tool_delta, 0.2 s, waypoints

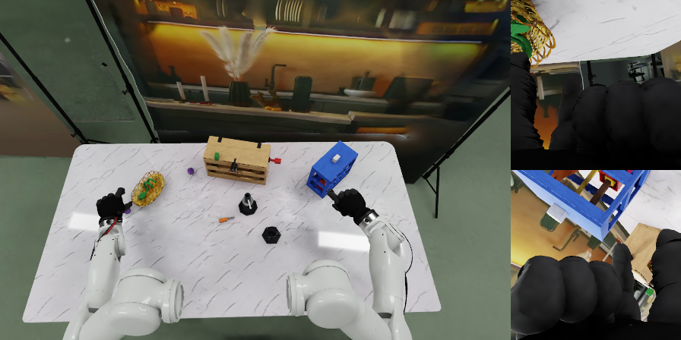R 317 1121 514, -45 83 32, 29 48 -83, 34, tips -5 -123 194, 0 -178 195, 10 -130 121, 20 -128 110, 29 -125 98. L -541 1204 549, 24 82 52, -62 -28 73, 39, tips -49 131 184, -44 189 185, -16 137 116, -2 136 108, 9 134 100. Camera 1298, 0 87 50, 100 0 0

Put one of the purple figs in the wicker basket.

R500500500500500500503t500500500i500500500 L527494500506504476507t499499500i499501500
